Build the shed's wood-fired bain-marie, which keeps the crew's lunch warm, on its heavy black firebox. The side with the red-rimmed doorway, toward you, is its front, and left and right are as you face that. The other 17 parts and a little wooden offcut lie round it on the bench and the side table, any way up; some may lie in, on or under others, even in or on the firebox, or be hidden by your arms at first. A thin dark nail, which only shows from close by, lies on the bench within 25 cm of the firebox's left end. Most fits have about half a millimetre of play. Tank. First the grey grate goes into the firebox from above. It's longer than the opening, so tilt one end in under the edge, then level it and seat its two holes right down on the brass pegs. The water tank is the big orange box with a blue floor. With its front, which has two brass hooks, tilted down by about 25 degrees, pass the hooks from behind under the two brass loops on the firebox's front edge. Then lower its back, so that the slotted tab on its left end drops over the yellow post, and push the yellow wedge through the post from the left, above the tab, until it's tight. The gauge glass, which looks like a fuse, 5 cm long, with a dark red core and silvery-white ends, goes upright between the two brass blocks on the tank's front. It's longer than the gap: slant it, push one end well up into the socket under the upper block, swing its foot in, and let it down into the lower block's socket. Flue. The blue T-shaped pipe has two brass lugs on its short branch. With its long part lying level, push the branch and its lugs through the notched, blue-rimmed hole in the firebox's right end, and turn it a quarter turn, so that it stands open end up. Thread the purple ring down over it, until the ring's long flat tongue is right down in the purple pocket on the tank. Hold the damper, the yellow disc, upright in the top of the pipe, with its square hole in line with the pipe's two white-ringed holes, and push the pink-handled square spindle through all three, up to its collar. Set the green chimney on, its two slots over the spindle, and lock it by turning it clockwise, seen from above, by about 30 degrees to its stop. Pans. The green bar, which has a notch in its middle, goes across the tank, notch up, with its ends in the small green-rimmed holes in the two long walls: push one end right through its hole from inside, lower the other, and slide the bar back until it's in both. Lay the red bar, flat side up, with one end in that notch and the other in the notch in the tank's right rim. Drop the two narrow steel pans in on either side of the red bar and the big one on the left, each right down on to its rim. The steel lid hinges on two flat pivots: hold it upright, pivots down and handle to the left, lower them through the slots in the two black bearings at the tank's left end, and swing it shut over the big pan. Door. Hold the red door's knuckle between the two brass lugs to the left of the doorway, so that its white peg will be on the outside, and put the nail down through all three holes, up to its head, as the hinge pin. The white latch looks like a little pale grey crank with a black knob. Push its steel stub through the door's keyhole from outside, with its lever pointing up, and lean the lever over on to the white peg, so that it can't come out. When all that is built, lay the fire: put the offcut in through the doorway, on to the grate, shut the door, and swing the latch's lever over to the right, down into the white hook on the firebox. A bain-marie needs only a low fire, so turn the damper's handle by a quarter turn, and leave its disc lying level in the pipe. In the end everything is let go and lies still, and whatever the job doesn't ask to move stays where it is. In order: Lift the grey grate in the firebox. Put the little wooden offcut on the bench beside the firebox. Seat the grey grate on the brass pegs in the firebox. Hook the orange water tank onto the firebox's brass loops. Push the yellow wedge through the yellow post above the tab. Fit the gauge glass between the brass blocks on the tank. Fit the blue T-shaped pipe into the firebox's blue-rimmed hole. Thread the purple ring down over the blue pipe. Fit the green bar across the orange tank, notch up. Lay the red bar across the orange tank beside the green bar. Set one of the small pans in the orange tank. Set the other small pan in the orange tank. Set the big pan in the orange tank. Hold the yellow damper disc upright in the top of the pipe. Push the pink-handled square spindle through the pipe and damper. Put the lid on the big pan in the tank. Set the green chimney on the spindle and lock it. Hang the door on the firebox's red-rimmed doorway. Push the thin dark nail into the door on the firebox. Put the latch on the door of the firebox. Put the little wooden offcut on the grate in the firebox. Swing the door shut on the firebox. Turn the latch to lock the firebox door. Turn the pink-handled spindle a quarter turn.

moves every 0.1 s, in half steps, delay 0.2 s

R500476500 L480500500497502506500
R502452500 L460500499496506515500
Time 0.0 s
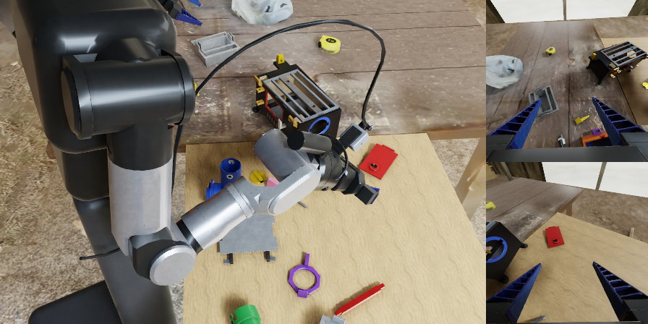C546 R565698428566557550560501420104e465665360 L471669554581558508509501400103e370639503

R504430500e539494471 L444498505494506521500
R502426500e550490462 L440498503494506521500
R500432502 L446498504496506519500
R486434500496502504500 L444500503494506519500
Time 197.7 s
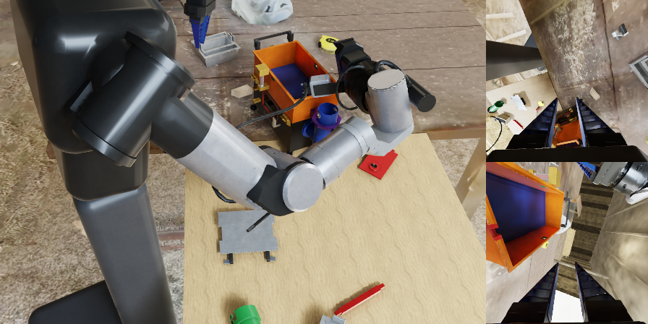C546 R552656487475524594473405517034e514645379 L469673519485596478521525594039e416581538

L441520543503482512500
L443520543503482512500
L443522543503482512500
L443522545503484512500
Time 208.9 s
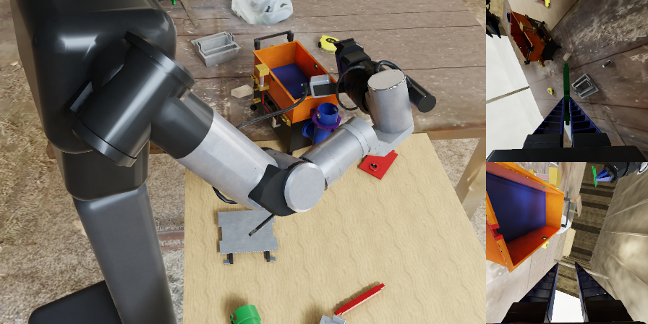C546 R552656487475524594473405517034e515645378 L454651565560577476426564521012e385568526

L548470480482472484490
L548472480482472484490
L546472480480472484490
L548474478478474486490
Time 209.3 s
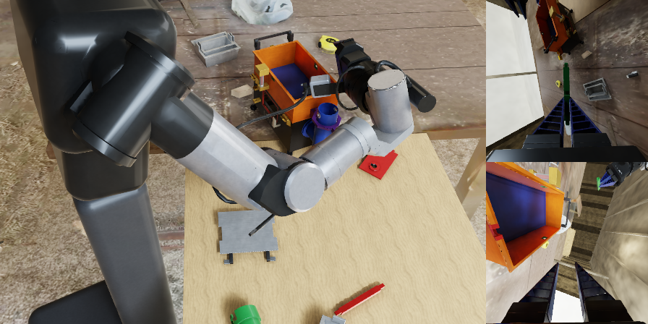C546 R552656487475524594473405517034e515645378 L464645562573566482433574497012e382565523

L548474478479472488490
L550474476479472488490
L549474474479474488490
L547478472477474489490
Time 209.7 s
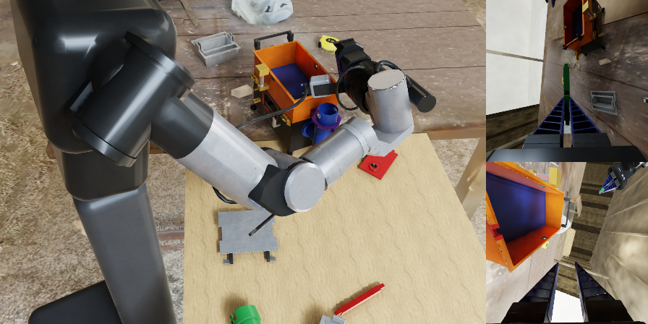C546 R552656487475524594473405517034e515645378 L473639559582556490444577471012e380563520

L547478472475474491490
L547480470475474493490e505490495
L549480470475476495490e506492497
L545490469473476497490
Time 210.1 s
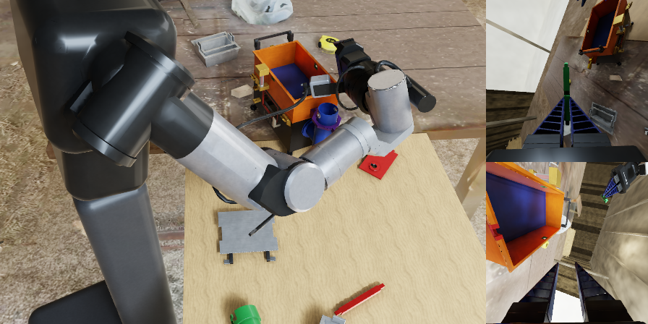C546 R552656487475524594473405517034e515645378 L483635554587549499458573447012e379563518

L547486468475476497490
L550488462473476497490
L550488462474476499490
L550490460474478501490
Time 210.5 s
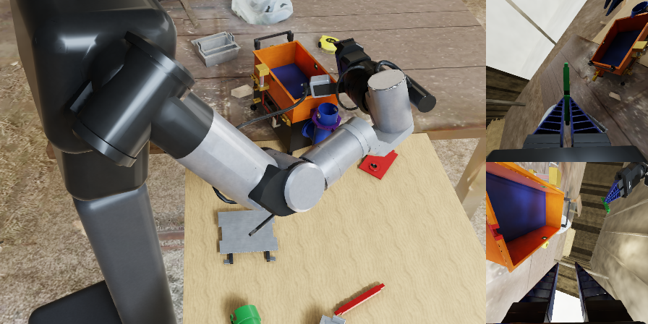C546 R552656487475524594473405517034e515645378 L492633549587548507472562426012e380562519

L548490462474478501490
L548494460472478503490
L547496458472478505490
L547500456475478507490
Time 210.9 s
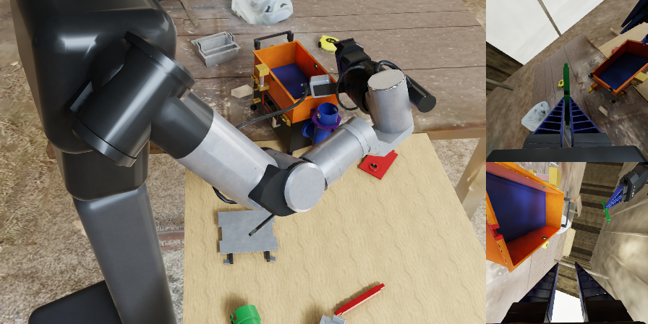C546 R552656487475524594473405517034e515645378 L500632543585551513486547413012e382565522

L549502454475478509490
L549502452475478511490
L549502454475478513490
L548510450477478513490
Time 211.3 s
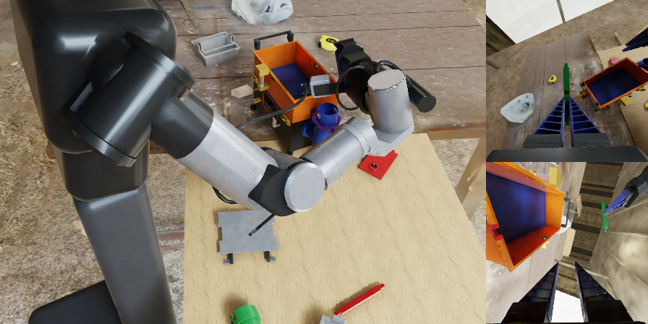C546 R552656487475524594473405517034e515645378 L510634534577561518502525403012e395573531

L546516448478478515490
L528508466487490510490
L525514469491492507490
L525532459486486514490
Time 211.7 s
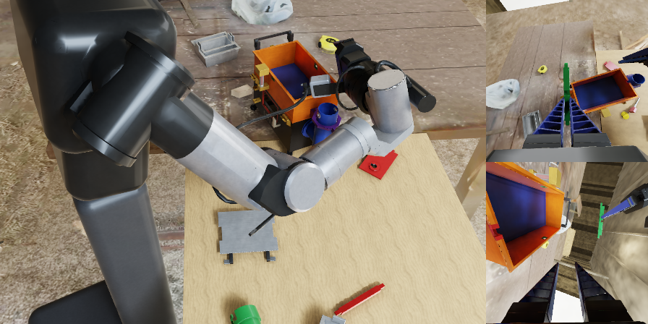C546 R552656487475524594473405517034e515645378 L517637525567572519516511402012e412582538

L525534453486488516490
L519536457490488515490
L519544454490488515490
L518550450490488515490
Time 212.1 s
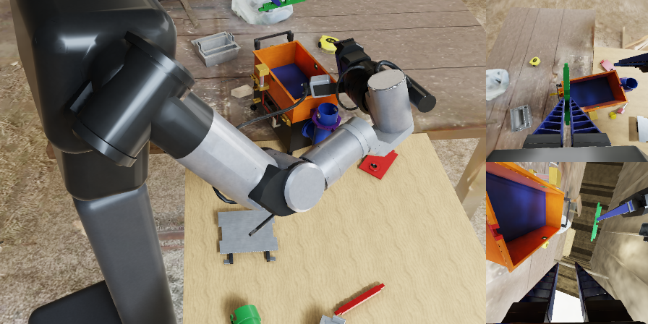C546 R552656487475524594473405517034e515645378 L522643516558580518524504403012e428587537

L513528470495492509490
L509530471497496510490
L512544462493492513490
L512556450492490515490
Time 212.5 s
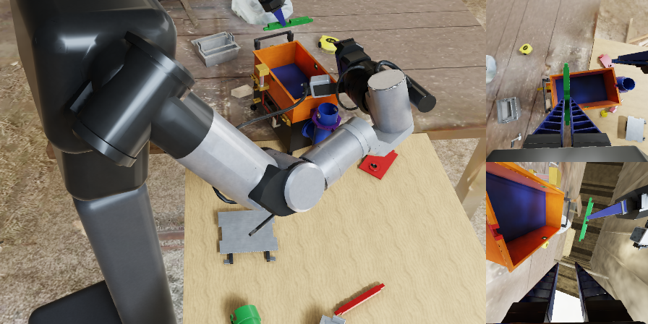C546 R552656487475524594473405517034e515645378 L525651508549586517531501405012e441592534

L507532473497494510490e538528481
L507530475497496508490e532530482
L509540471495494509490
L506542469495494511490
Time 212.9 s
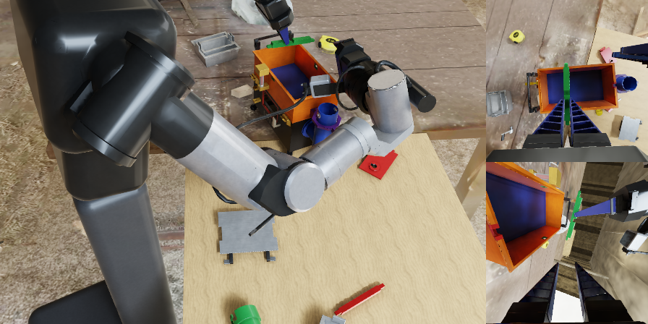C546 R552656487475524594473405517034e515645378 L527660501541590516536501407012e450596530

L504534479495494509490
L502522486497496506490
L501522490
L501522494
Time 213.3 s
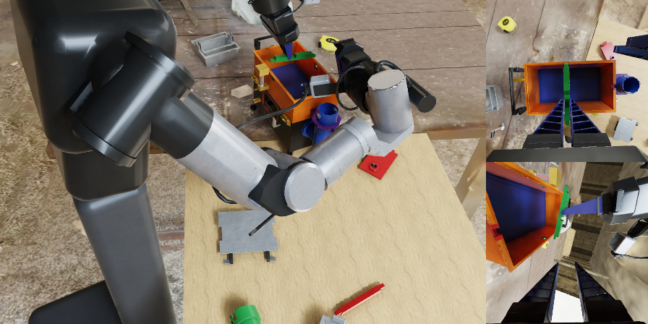C546 R552656487475524594473405517034e515645378 L528666496535593515539500408012e456601526

L502522496
L500518496
L500516496
L500514496498498502490
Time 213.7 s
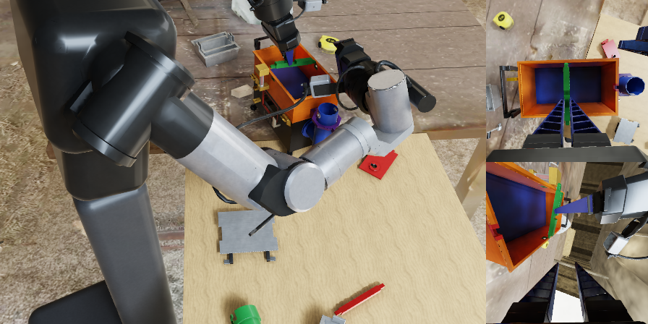C546 R552656487475524594473405517034e515645378 L528670495534593515540501408012e457602525

L500514496
L500512496
L500510496
L500506498
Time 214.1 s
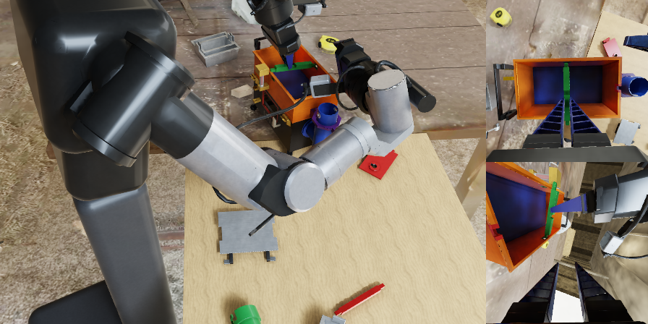C546 R552656487475524594473405517034e515645378 L528672494533593515540501409012e457603525

L500502498
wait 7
L502498498500500498490
hold
hold
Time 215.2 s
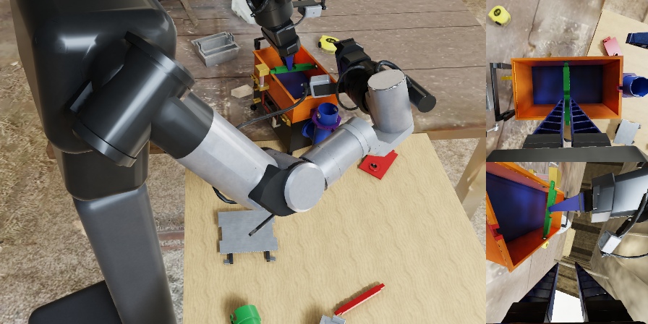C546 R552656487475524594473405517034e515645378 L528673494533593515540501409012e457604525

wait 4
L500502502
L500502502500500498490
L502502502
L504500500
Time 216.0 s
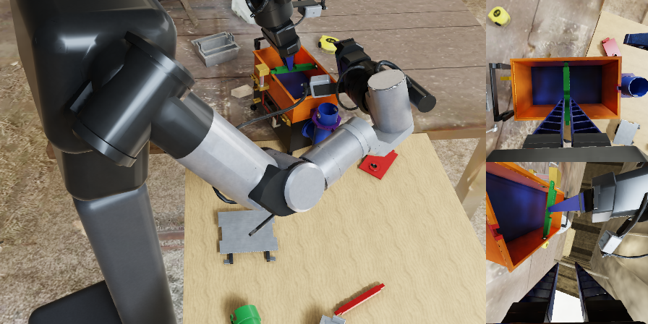C546 R552656487475524594473405517034e515645378 L529673494534593515540500409012e457604525

L506500499
L506500501
L506500501
L506500501
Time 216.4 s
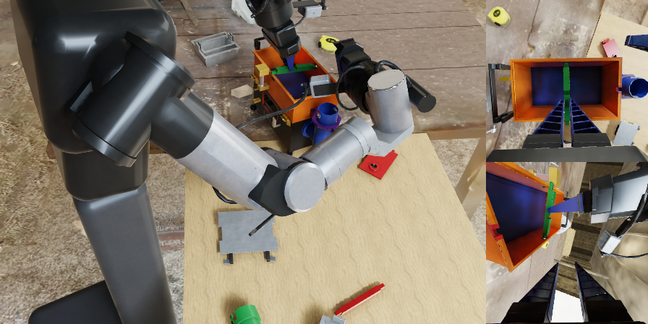C546 R552656487475524594473405517034e515645378 L529673494534593515541500409012e457604525

L500500500
hold
hold
hold
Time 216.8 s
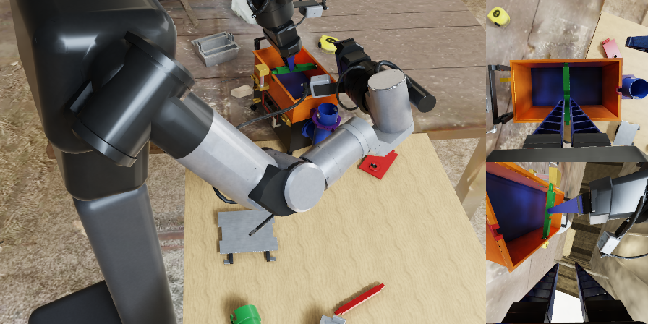C546 R552656487475524594473405517034e515645378 L530673494534593515540500409012e457604525

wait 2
L502500502
L504500502
L506500501
L506500499
L506502501
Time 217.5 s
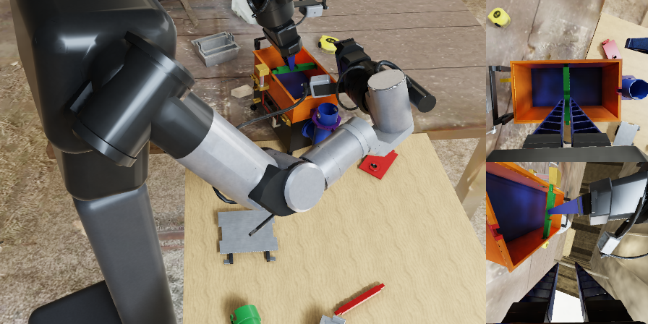C546 R552656487475524594473405517034e515645378 L530673494534593515541500409012e457604525

L506502501
L506502501
L504502500
L504502500
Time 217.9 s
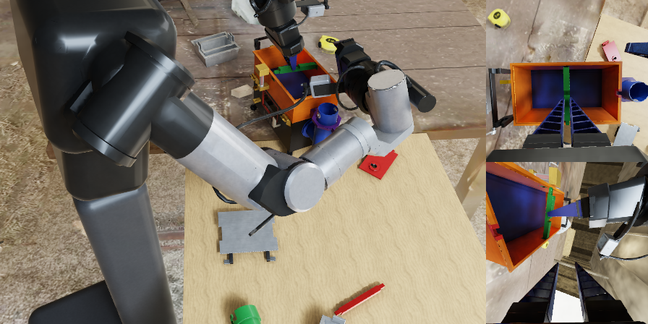C546 R552656487475524594473405517034e515645378 L531673495534593515541499409012e458604524

L504502502
L504502504
hold
L500500500
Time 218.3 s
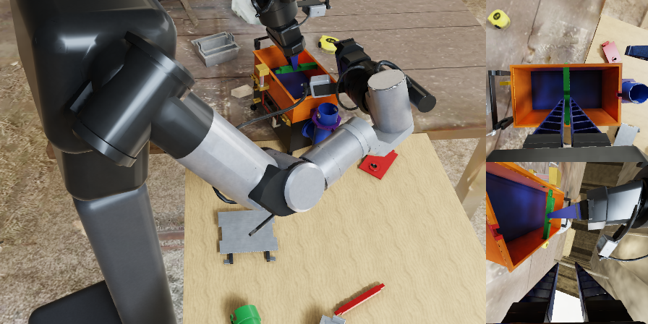C546 R552656487475524594473405517034e515645378 L532674495534593515541500409012e458605524

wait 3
L500504500502500496490
L500506502503500492490
L500506502505500491490
L500506500505500491490
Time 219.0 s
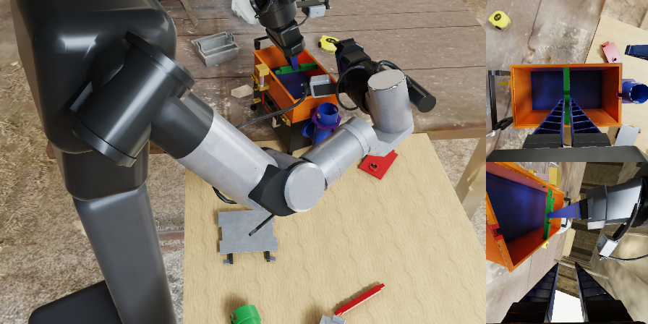C546 R552656487475524594473405517034e515645378 L532674495535592515541500409012e458605524

L500506500505500489490
L500506500505500489490
L500504500505502491490
L500504500503502492490
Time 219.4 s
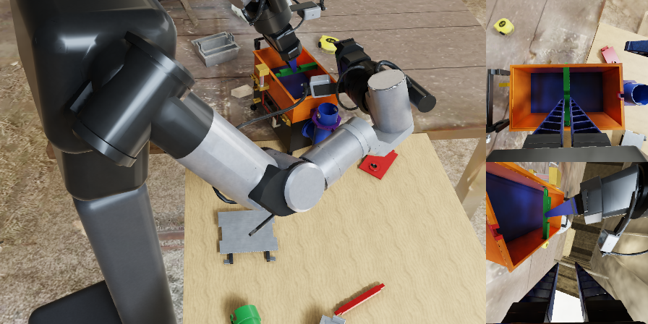C546 R552656487475524594473405517034e515645378 L532675495542589519541500409012e456606526

hold
hold
hold
hold
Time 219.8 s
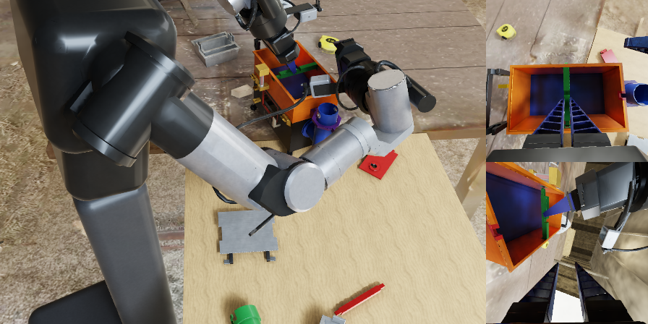C546 R552656487475524594473405517034e515645378 L532676495546586520540500408012e455607526

L498500500
L496500500
L496500500
L496500500
L496500498
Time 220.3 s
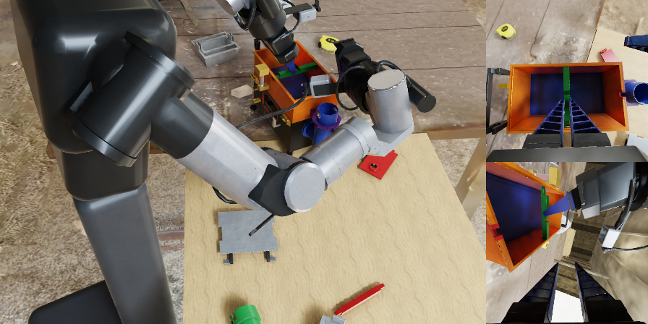C546 R552656487475524594473405517034e515645378 L531676495547586520540500408012e454607527

L496500498
L496500498
L496500498
L496500498
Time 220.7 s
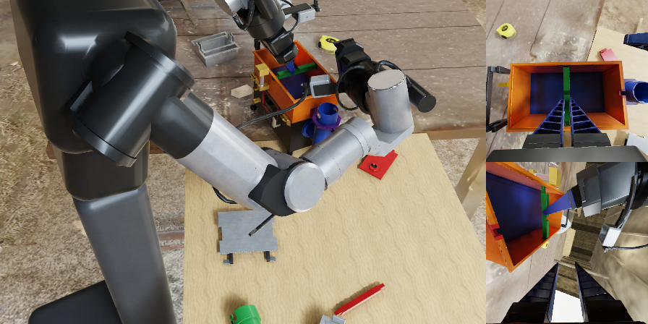C546 R552656487475524594473405517034e515645378 L531676495547586520540499408012e454607527

L496500496
hold
hold
hold
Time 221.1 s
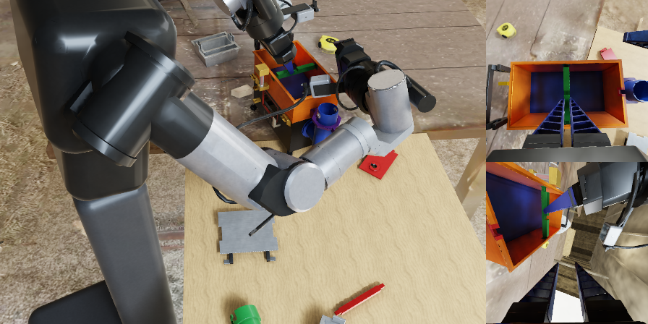C546 R552656487475524594473405517034e515645378 L530676494547586520540500408012e454607527

hold
L500500500500500500519
L500500500500500500519
L500500500500500500515
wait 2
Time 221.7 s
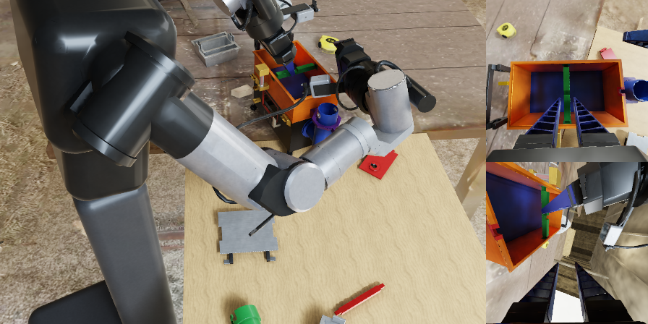C546 R552656487475524594473405517034e515645378 L530676494547586520540500408028e454607527

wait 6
R506510479496504498500 L489480495
R511522458489506495500 L479460490
R517532442485506492500 L474448503500500502500
R517532440485506492500 L470448516498500504500
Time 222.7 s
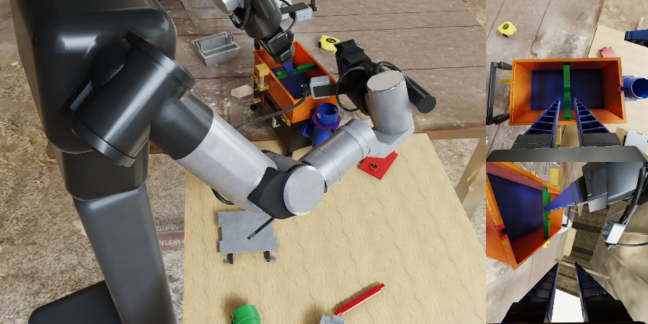C546 R553657485477526594472406519034e514645376 L528674494546586520540500409030e453606527

R514530444487506493500 L474452519498500504500
R512530444487506493500 L475460529497500506500
R513532438485506492500 L473466545495500509500
R515534436485506492500 L474466555495500511500
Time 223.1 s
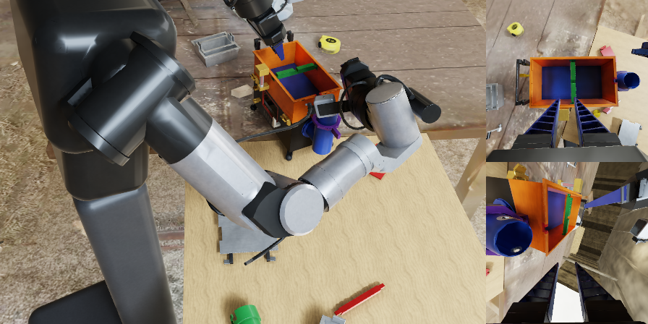C546 R556663473482537591468410530034e513646366 L522664496543588519540500409030e449600531

R507520461491504495500 L486480534499500506500e477494511
R505522461491504495500 L484486536496498504500e475500511
R508530447487504493500 L471490548493500509500
R510536434483506492500 L469484564495496511500
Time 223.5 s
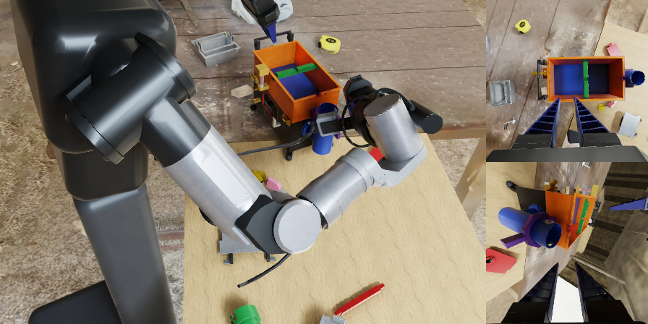C546 R558669463487544589466414538034e512646359 L518659504538591517540500409030e443596534

R505520461489504495500 L482490538497498506500
R504520461491502495500 L480498539496498504500
R504530445487504493500 L470504550495500507500
R506538433483506494500 L465504564493498509500
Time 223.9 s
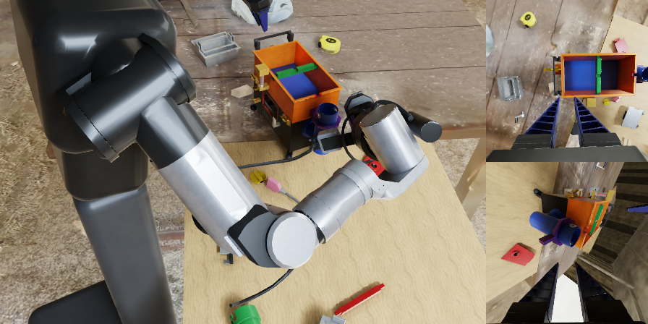C546 R560674453492553585463419547034e510645352 L513656513532594514540500409030e436594536

R504520461490502497500 L480504539495496505500
R503518459489502495500e486502484 L482508538496496502500
R501526443485504494500e481502474 L474512549496500504500
R500532434483504494500 L465514564495496507500
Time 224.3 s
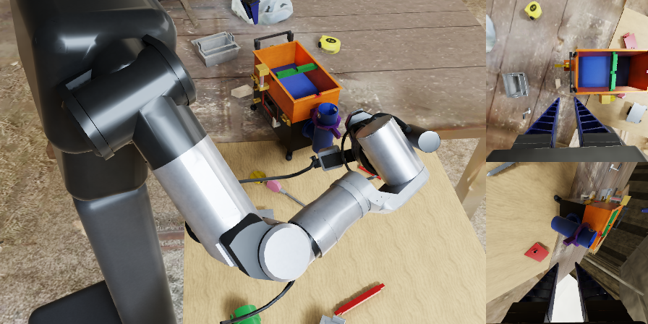C546 R560680443496560580462425554034e507644346 L507657523528595510541498409030e429592538

R501520460491502495500 L480510537496496504500
R501518460489502495500 L480512539498496502500
R499524444485502494500 L473518547496500502500
R500530432483502494500 L465522561494496503500e468510504
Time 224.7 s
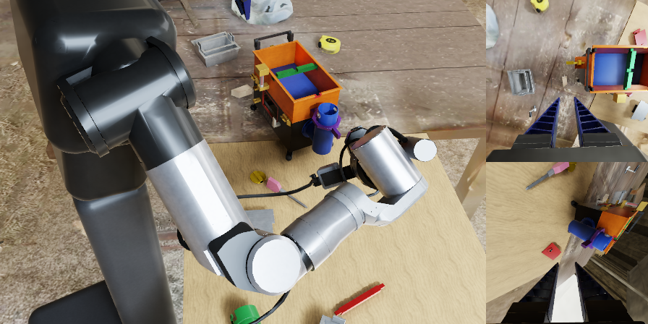C546 R561685432501568573460433563034e504644340 L502660533525597508541497409030e423592539

R499520458490502497500 L480514537e482512502
R499516456487502495500 L478518537
R497520442483502494500 L473524547498500502500
R496526430481502492500 L465530559
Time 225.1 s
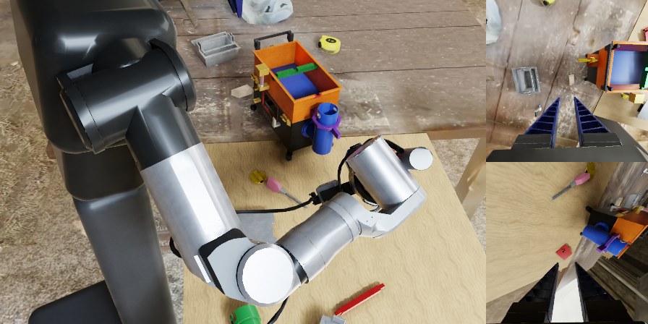C546 R561690421504575566459441569034e501642334 L496664542524597505542495409030e418593539

R497516458489500495500 L480518535
R497514458490500497500 L478522535
R495518440483500494500 L475530545500498500500
R494524428479500492500e475492475 L464538557
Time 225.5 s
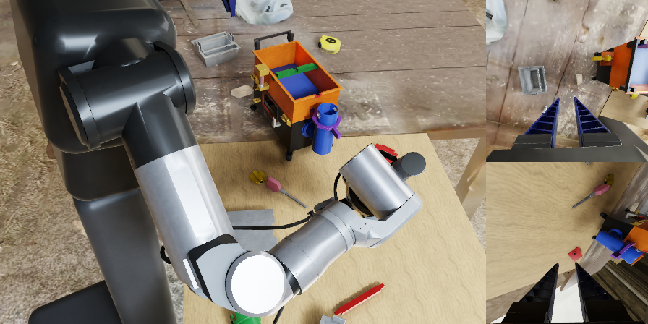C546 R560694410508581558457450575034e497640329 L492668551523597505542494409030e414593540

R495514458489500495500e482500488 L478524533
R495512458490500497500 L477528531500496502500
R493518440483500494500 L477538541
R492522428479500492500 L467548548502496502500
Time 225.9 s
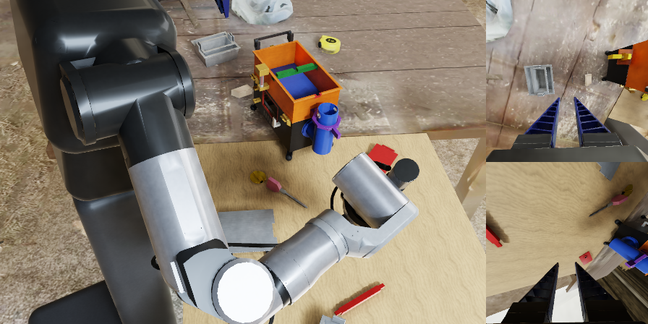C546 R560698400511586550455459580034e494638325 L487673558523597505543495410030e412594540

R493512459488500497500 L481530528
R495510458487500495500 L481534526
R493516440483498494500 L480544535502500500500
R490522431479498494500 L471556542
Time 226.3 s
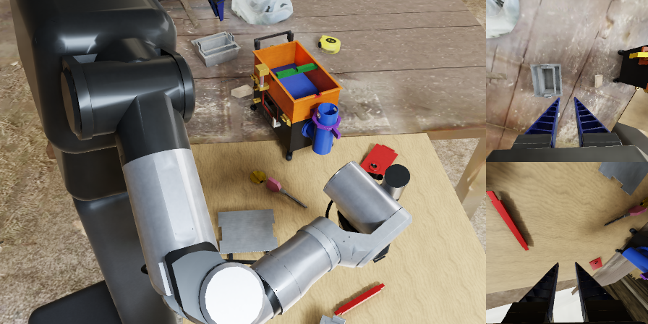C546 R558701389514591540454470584034e491635321 L483680566523597507545496411030e411596540

R495512458487500495500e483500492 L481534524
R494510462487498495500e481502494 L482532522502496500500
R492514453485498496500 L485538526
R490516451485498496500 L479542525502498502500e500532498
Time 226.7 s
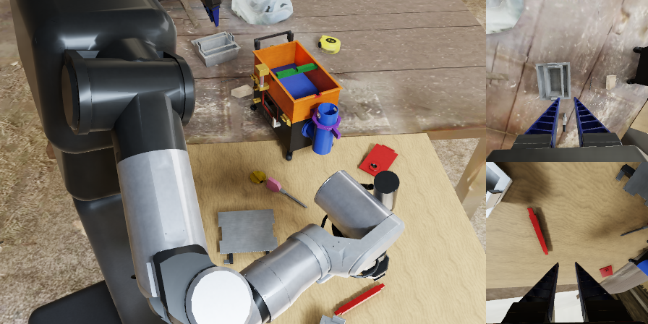C546 R557705377518594528452483586034e487633318 L480688573523597509545497411030e411600540

R493512461487498495500 L484534520e500528498
R495506476492498499500 L491520513
R498504480494500499500 L491516513
R497506478494500497500 L493516511502500500500
